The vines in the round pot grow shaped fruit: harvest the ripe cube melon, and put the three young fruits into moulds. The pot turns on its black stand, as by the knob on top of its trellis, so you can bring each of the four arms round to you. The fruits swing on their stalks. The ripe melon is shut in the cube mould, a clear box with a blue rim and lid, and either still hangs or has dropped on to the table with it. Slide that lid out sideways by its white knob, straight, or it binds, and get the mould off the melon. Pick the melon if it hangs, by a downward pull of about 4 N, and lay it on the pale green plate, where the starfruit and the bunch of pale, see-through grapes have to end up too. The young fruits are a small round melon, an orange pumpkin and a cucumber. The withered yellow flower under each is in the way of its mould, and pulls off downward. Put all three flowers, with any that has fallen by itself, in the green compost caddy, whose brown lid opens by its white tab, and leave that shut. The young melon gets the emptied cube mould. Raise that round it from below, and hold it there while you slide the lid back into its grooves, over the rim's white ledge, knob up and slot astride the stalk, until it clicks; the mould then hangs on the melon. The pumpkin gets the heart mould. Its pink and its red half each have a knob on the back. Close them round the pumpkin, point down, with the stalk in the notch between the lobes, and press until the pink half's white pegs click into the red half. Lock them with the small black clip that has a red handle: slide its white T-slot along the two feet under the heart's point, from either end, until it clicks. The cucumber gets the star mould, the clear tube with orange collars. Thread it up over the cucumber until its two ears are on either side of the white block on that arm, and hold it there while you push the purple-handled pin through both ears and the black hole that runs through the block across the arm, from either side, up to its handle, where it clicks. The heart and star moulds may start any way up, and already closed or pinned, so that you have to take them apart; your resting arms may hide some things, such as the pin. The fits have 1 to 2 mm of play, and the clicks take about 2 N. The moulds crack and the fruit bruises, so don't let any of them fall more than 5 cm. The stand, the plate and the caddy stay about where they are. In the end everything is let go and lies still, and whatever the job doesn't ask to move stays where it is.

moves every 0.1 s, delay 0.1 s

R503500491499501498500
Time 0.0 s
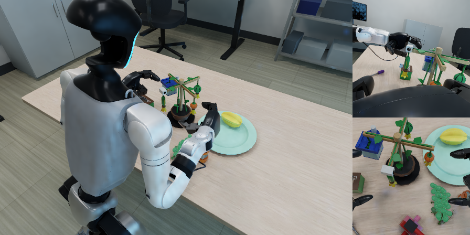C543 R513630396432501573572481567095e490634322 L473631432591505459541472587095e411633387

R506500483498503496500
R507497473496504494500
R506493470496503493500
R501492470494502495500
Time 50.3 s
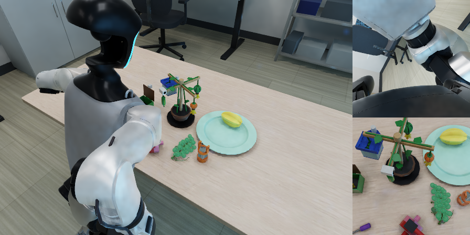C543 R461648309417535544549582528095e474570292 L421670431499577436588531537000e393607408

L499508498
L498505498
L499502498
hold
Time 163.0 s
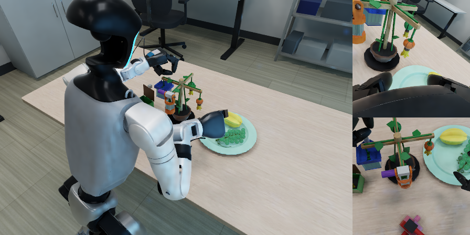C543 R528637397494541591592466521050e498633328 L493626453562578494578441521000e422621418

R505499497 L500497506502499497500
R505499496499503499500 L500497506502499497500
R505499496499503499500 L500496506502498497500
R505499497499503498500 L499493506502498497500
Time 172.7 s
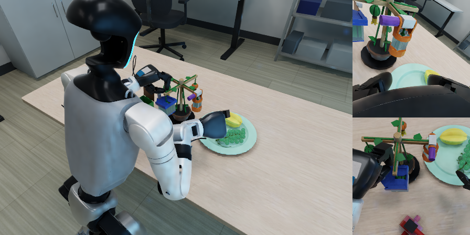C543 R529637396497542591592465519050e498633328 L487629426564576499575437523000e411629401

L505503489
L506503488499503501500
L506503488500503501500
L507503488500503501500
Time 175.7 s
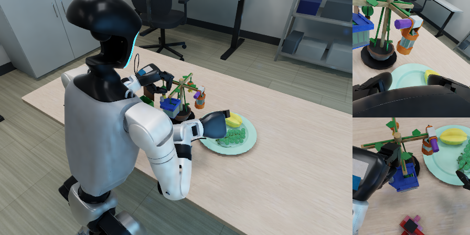C543 R529637396497542591592465519050e498633327 L489626422564577496576438520000e413630402

R498504502500496503505 L500494499
R497507503501493505505 L499488500498500500500
R495512505501489509507 L496490500491498499514
R494515504501487512507 L493496500485496498507
R493514504502486513509 L490503499481495497509
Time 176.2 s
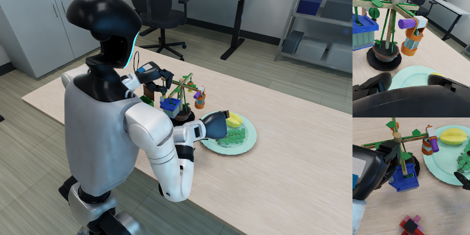C543 R528639397487541590592470527052e499632326 L488624422564577493576439524001e414630401

R492513503503486513508 L489506499480495497507
R490510504504486513509 L489507499479495496510
R488508505505486513508 L489506499479495496509
R484506507505486513509 L489506498479495496512
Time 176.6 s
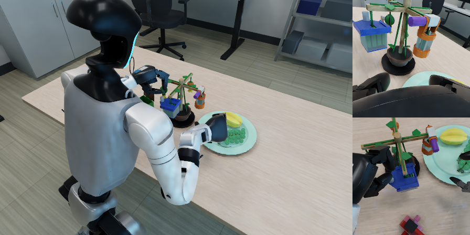C543 R525643399466534588589482541056e500631323 L484626421567571479571445543004e412631397

R481505509506486513508 L488506497480495496510
R475504513506487513509 L488506497480494496513
R470502517506487514508 L488505497480494495511e499503478
R464500520506486514506 L489504497480495495513e501503479
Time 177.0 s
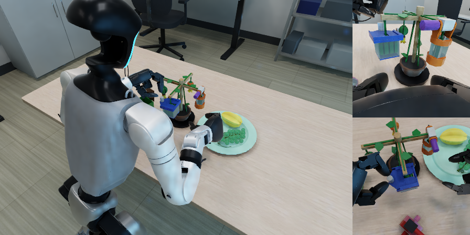C543 R519644402449523583584491554061e500631324 L480629420572561468565454560012e410632391

R461500520506486513505 L489504497481495495511
R471500514504490509505 L493502498488497496509
R473499513504491508500 L494502498488497496512
R475498512504491507500 L496502498489498496511
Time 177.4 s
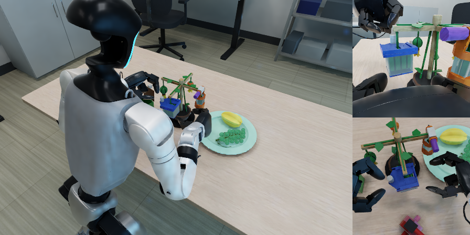C543 R508644408437512576577497564063e499633328 L477630420578551463558463572019e411633385

R474497512504491508500 L495502498488498496509
R478498509503492507500 L497501498491499497507
R486498505502495505500 L497502499488498496506
R492498503501498503500 L497503500484497495505
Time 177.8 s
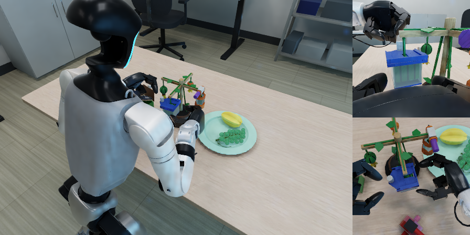C543 R502644411430505571571500570063e498634330 L475631420581543460555470578023e411633382

R495498502 L500504503480496495505
R496498502 L503505505479496496505
R497498501 L505504504485498497500
R497498501 L504506503488499500500
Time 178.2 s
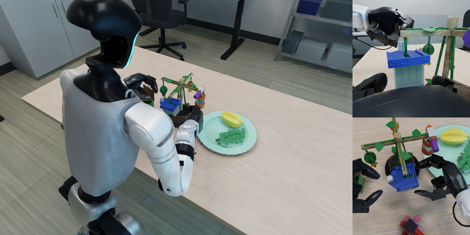C543 R501644412429504570570501571063e498634331 L476631422586530457549483586024e415634382

R497498501 L504506502490500502500
R497498501 L505506503489500502500e513503507
R497498501 L505507503489500502500e512503507
R497498501 L504506503491500502500
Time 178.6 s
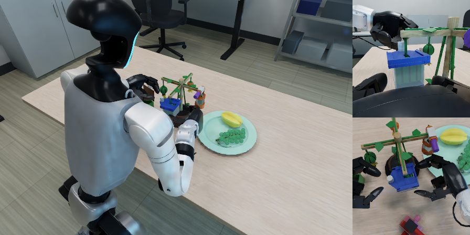C543 R501644412429504570570501571063e498634331 L477632424586525455548493588024e418635385

R498498501 L502504501495500502500
L501502499
L501501498
L501500498
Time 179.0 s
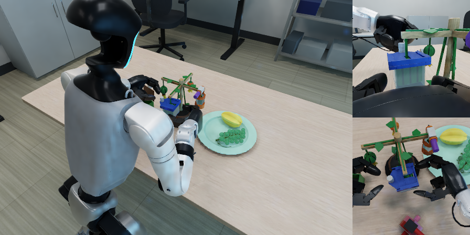C543 R500644412429503570570501571063e498634331 L478634425586524455547499588024e420636386

L501500498
L501500498
L501500498
L501500498
L501500498
L501500498
L501500498
L501500498
L501500498
L501500498
L501500498
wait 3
R495499504500493500500 L506501496
R490499507500488499500 L510502494
R488500507499486499500 L512503494
R492503503499491500500 L508503496
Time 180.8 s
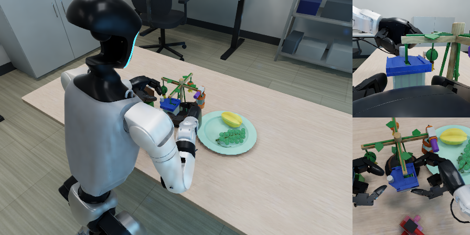C543 R498642414423503564564500577063e500633333 L480634423586523454548499588024e421636385

R494502502499492500500 L506502497
R495502502499493500500 L506502497
R494501503499492500500 L507502497
R494501503499492500500 L508502497
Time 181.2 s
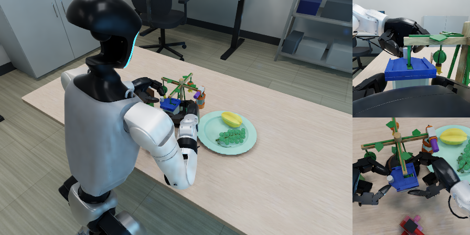C543 R495642416417503556556500583063e502633336 L482635422586523454547499588024e422636385

R494501504500491500500 L508502497
R496501503500493500500 L506502497
R498502501500496500500 L504501498
L502500499
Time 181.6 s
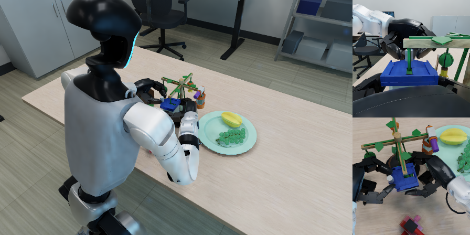C543 R493642417413503549549500587063e504632338 L484635421586523454547500588024e423636385

hold
R502501500
R502501500
R502500500
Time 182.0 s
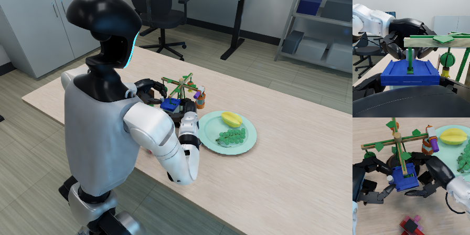C543 R493642417412503548548500588063e504632338 L484636421586524454547500588024e423636384

hold
hold
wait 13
R500500500499500500460 L500500500500500500473
R500500500500500500460 L500500500500500500473
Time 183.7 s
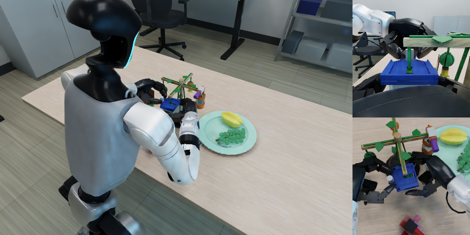C543 R493642417412503548548500588061e504632338 L484635421586524454547499588022e423636384

R500500500500500500460 L500500500500500500483
R500499500500500500460 L500500500500500500492
R500499500500500500460 L500500500500500500492
R500499500500500500460 L500500500500500500492
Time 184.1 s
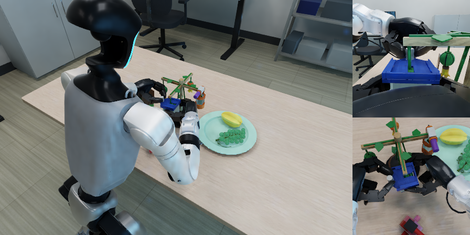C543 R493643417412503548548501588047e504632338 L484636421586523454547500588012e423636384

hold
hold
hold
hold
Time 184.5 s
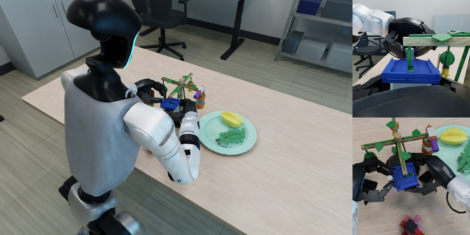C543 R493643417412503548548501588047e504632338 L484636421586523454547500588012e423636384

L498500501
L496501502
R499500500 L493501503
L490501505
L488502507
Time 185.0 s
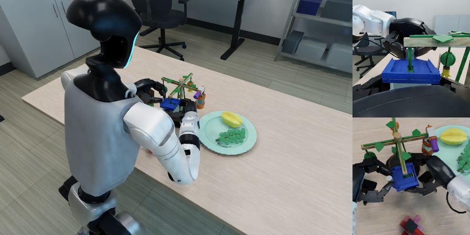C543 R493642417412503547547501588047e504632338 L483635421585523453548499588012e423636384

L488502508
L488502506
L488502506
L488502506
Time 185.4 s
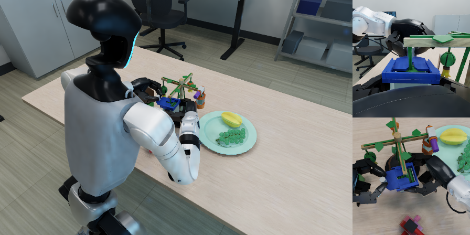C543 R493642417412503547547501588047e504632338 L480636423586524454548499588012e421636384

L488502506
R500501500 L489503506
R500502500 L489503506499500500492
R500505500 L492507504
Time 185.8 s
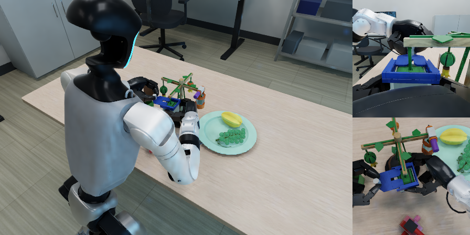C543 R493642417412503547547501588047e504632338 L476636425586524454547499588012e419636384

R500509500 L495510502
R499513500 L497513501
R499516499 L497516500
R498521498 L497519499
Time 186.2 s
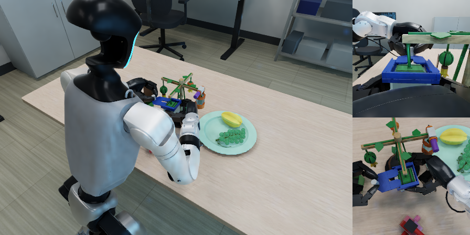C543 R494644417412502548548500588047e504632338 L475639426586523454548498588012e418635383

R498521498 L498519500
R498520500 L499519500
R498521499 L499520500
R496519499 L499517498
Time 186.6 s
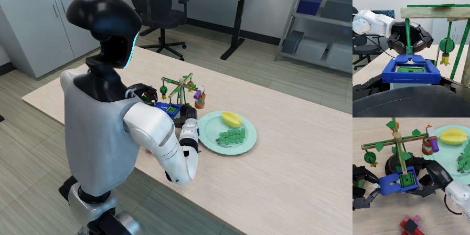C543 R494651417413503549549501587047e502633339 L475646426585524454548500588012e417635382

R495515498 L499515497
R491510497 L499509494
R488506496 L499505492
R486504496 L498502490
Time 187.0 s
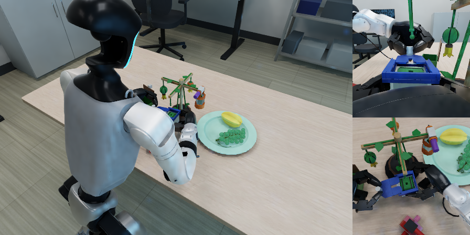C543 R493656416413503548548501587047e501633339 L475650425586524454547500588012e417635380

R485503496 L499500490
R484502497 L500498489
R483501497 L501498489
R486500498 L501498491
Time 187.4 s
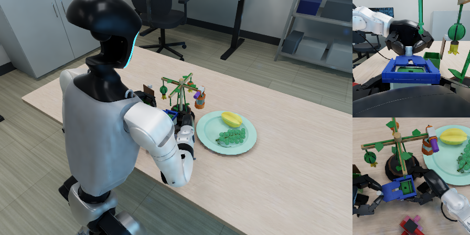C543 R490657415413504549549501587047e499634337 L474651422586524455546500589012e416634377

R488500498 L500499493
R488500498 L500499493
R487501497 L500499492
R488500498 L500499493
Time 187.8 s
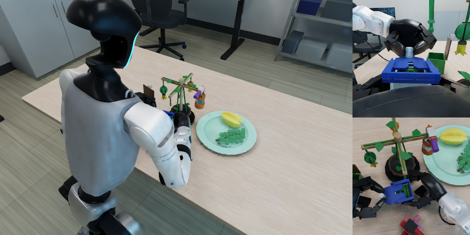C543 R487658414413504549549501587047e498634337 L474652420586524455547500588012e415634376

R488500498 L500499493
R491499499 L500498496
R492499499 L500498497
R494499500 L500498498
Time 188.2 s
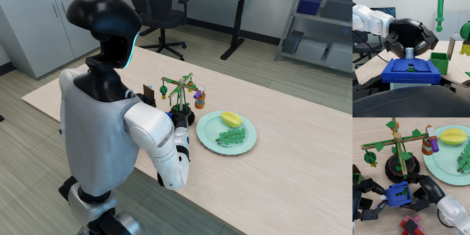C543 R485658414413504548549501587047e497634336 L474652419586524454547500588012e415634374

R494499500 L500499498
R494499499 L500499498
R494500499 L500499498
R495500499 L500499498
R495500499 L500499498
R495500499
R495500500
R495500500
R495500499
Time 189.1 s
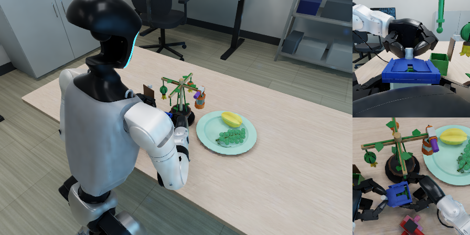C543 R485658414413503548548501587047e497634336 L474651418586523454547500588012e415634374

R495500499
R495500499
R495500499
R495500499
R496500500
R497500500
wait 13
L500500500499500500526
L500500500499500500526
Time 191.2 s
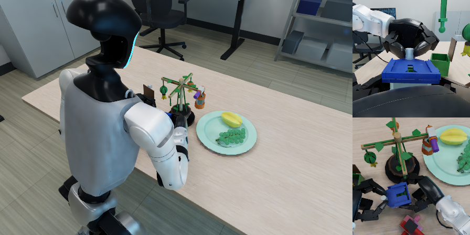C543 R484658414412503548548501588047e496635336 L474651418586523454547500588012e415634374

L500500500499500500521
R503501500 L500500500500500500514
R503500500 L500501499499500500510
R503500500 L499501499499500500508
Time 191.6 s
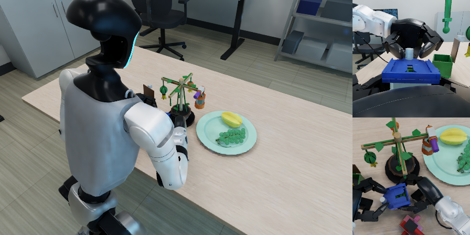C543 R483658413412503547547501588047e496635336 L474651418586523454547499588025e415634374

R503500500 L499501499499500500506
R503500500 L499501499499501500506
R503500500 L499501499500501501505
R503500500 L499501500500500501505
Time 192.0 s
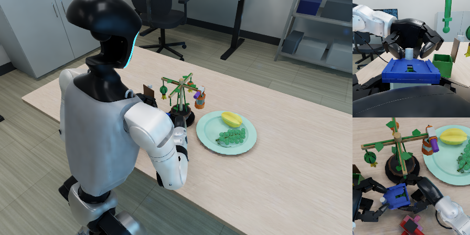C543 R483658413412503547547502588047e496635336 L474651418586523454548500588027e415634374

R503500500 L499501500500500501505
R503500500 L499501500500500500505
R502500500
hold
L499502500
L499502500
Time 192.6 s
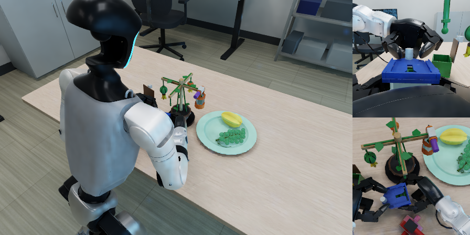C543 R483658414412503547547501588047e496635336 L474651418586523454548499588028e415634374

L499502500
L499502500
L499502500
hold
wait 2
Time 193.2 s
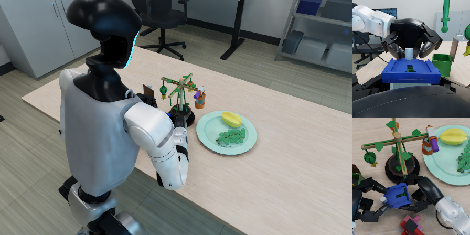C543 R484658413412503547547501588047e496635336 L474651418586523453548499588028e415634374

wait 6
R508499494500501502490 L496498502
R516498488500502504490 L492497505
R524495479501503504490 L486493510
R528494475502504505490 L483489514501501499500
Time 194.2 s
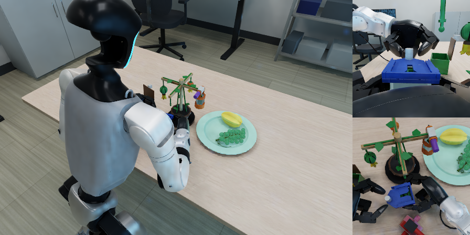C543 R487658411413502549549502587047e497634333 L472651419585524453548501588028e414633375

R521493481502503504490 L486490512
R518489481503503503490 L494482518501504499495
R517486477504503503490 L500475525502507499495
R516487477503503502490 L501475526502507499500
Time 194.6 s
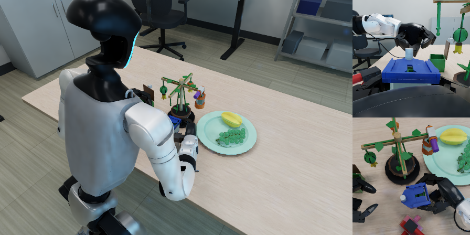C543 R494656403415498552552502585047e499632326 L468647424584524450551500586028e412633379

R511484480504504502490 L501473523501506499491
R508482479503505501490 L502470523501506500492
R507483479503506500490 L502469523502505500494
R508483478502507499490 L504467521502505499490
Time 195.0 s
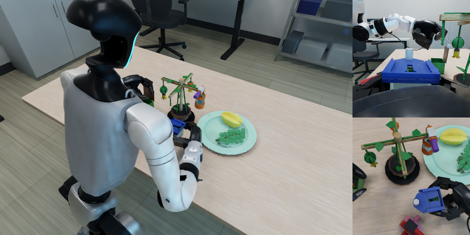C543 R497651395417494555555500583047e498630317 L469638432579525444559498581022e413633392

R509484477500509498490 L505465520502505499492
R508485478499508497490 L506466519502504499494
R506490488500505498490 L508468520502503499493
R504496496500503499490 L512468521502502499495
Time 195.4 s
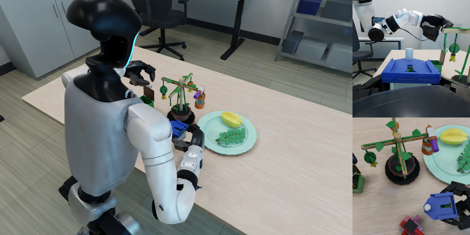C543 R499646387421496562562498579047e496626309 L472626438575527439564495577013e416630404

R503500499 L513470520502502499500
R502501498 L520482521501500499494
R502502498 L527491523501498499495
R502503498 L524495520502498499500
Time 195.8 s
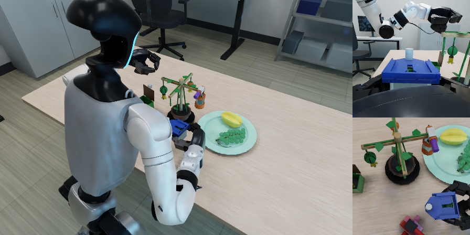C543 R499645387422496562563497578047e496625308 L478618445573527438566493575002e421626413

R502503498 L526501517504498501500
R502503498 L527504514505498502500
R502503498 L528505513506499502500
R502503498 L518503509505499501500
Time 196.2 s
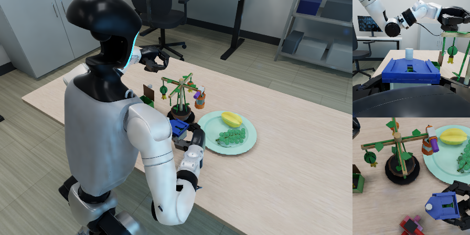C543 R499645387422496562563497578047e496625308 L487619450574529439565492576000e428624417

R502503498 L513504507504499501500
R501502498 L511504506504500500500
L511504506505500500500
L510502506505500499500
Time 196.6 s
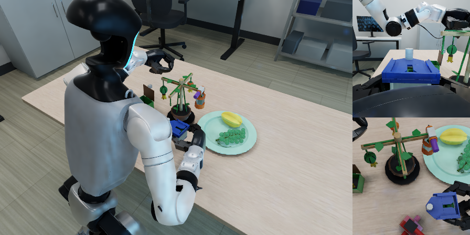C543 R500645386423496563563498577047e496625308 L491623452573533441565493576000e431623417

L507500504504500498500
L505500503503500498500
L503500503503500498500
L502502503
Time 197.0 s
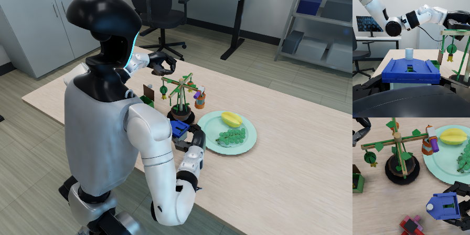C543 R500645386423497563563498577047e496625308 L493626452573534441565491576000e432624417

L502501503
L502498502
L502495502
L502494502
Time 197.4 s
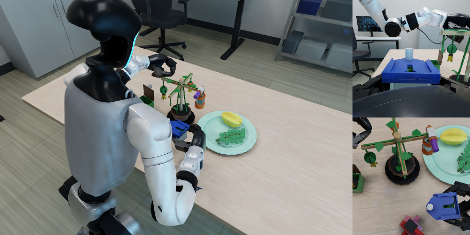C543 R500645386423497563563498577047e496625308 L493629452573534441565491576000e432624416

L502493503
L502493503
L502494502
L502493502
L502493502
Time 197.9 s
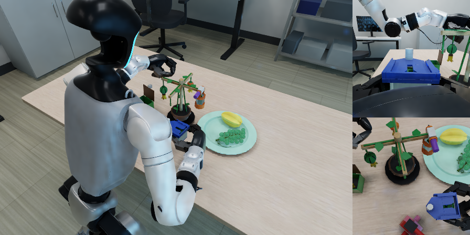C543 R500645386423497563563498577047e496625308 L493629452573535441565491576000e432624416

L502493502
L502493502
L502493502
L501495502
L501497502
L501498501
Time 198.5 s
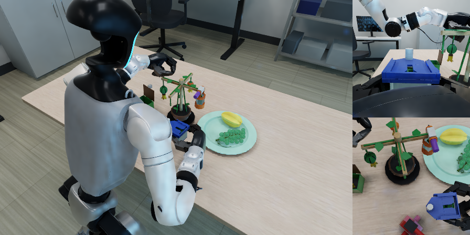C543 R500645386423497563563498577047e496625308 L493628452574535442565489575000e432624416

hold
hold
hold
L500502501
L500506501
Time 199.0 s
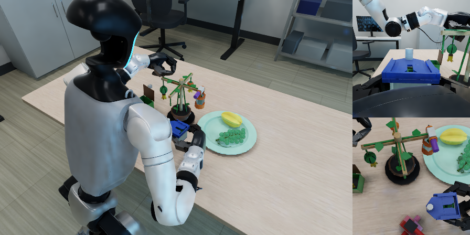C543 R500645386423497563563498577047e496625308 L493627452574534442565489575000e432624417

L500508501
L499507500
L497507498
L496506495
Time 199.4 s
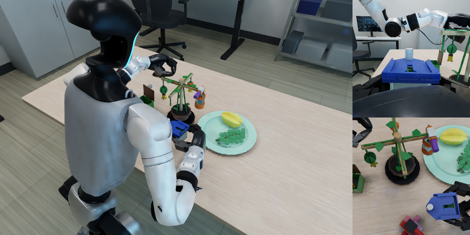C543 R500645386423497563563498577047e496625308 L493629453574534442565489575000e432625416

L496506494
L496503494
L495502494500498500500
L494502493
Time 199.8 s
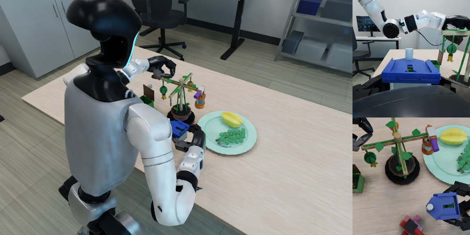C543 R500645386423497563563498577047e496625308 L492630451574534442564488576000e431626414

L494501492499497501500
L494501493
L493501493499497500500
L493501493500497500500
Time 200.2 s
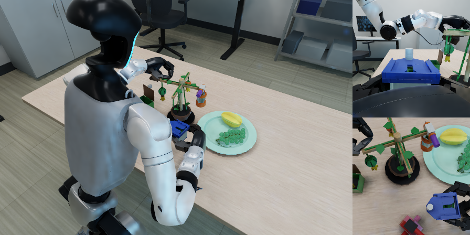C543 R500645386423497563563498577047e496625308 L491630449575534444562489577000e429628412

L493501493500496500500
L493501493500496501500
L493502493500496501500
L494502493500497500500
